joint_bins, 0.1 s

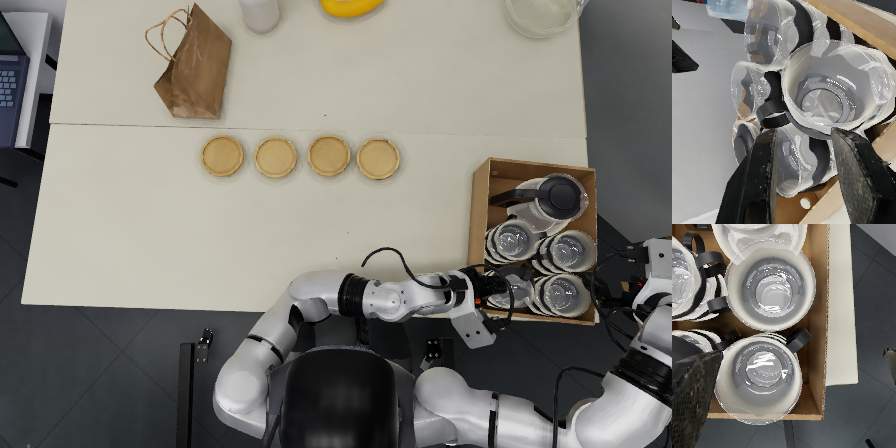R joints -56 -116 52 26 61 60 60, 190 -432 205, 42 -3 -91, -6 -100 1, 82. L joints -73 -15 -56 4 38 23 -59, 172 -257 176, 9 -83 -55, -28 51 -81, 26. Camera 142 1 896, 18 2 -98, 3 -100 -1

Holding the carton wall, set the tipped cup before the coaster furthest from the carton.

113 130 144 130 123 126 132 255 128 128 128 128 128 128 128 81
